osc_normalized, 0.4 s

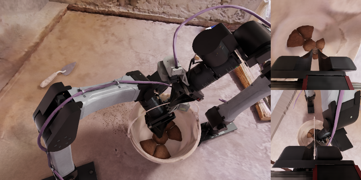R 23 -72 321, 7 74 -67, 100 -8 2, 2. L 22 -60 123, -50 -40 -77, -87 26 43, 20. Camera -210 120 771, 56 -20 -81, -34 -94 0

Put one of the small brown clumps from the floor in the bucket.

[0.000, 0.000, 0.000, 0.000, 0.000, 0.000, 1.00, -0.010, 0.024, -0.048, -0.015, -0.028, -0.130, 1.00]
